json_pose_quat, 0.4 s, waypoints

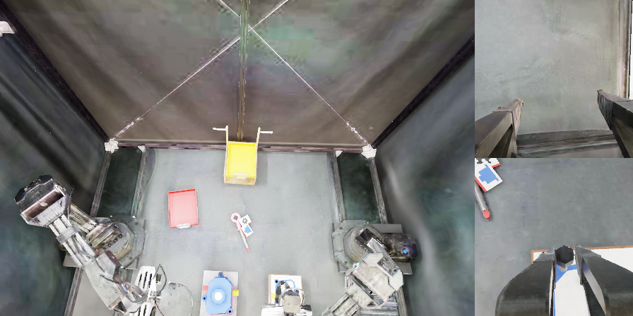R -141 -146 125, 85 -1 -53, -2 -100 0, 12. L -180 247 197, -1 -19 -98, -100 3 0, 57. Camera -167 16 1135, 44 0 -90, 2 -100 1
{"right": {"position": [-0.141, -0.146, 0.125], "rotation": [0.003, 0.875, -0.007, 0.483], "gripper": 0.012}, "left": {"position": [-0.180, 0.247, 0.197], "rotation": [0.072, 0.692, -0.716, 0.066], "gripper": 0.057}}

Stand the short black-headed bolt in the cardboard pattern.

{"right": {"position": [-0.136, -0.136, 0.108], "rotation": [0.003, 0.875, -0.008, 0.485], "gripper": 0.000}, "left": {"rotation": [0.071, 0.692, -0.715, 0.066], "gripper": 0.058}}
